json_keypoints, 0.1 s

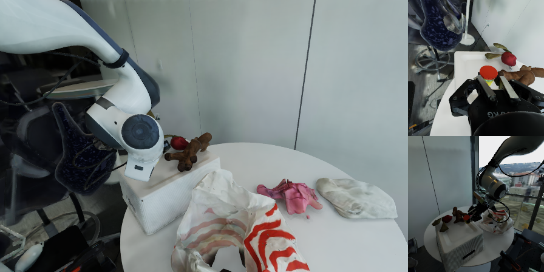R 466 210 246, 35 71 -61, 94 -28 21, 41. Camera 194 -377 605, 61 67 -43, 71 -70 -8
{"arm": {"points": [423.7, 125.1, 318.6, 437.2, 219.2, 239.1, 494.6, 201.7, 251.9]}}

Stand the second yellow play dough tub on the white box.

{"arm": {"points": [423.1, 161.8, 305.8, 463.5, 256.0, 242.4, 483.0, 247.1, 245.4]}}
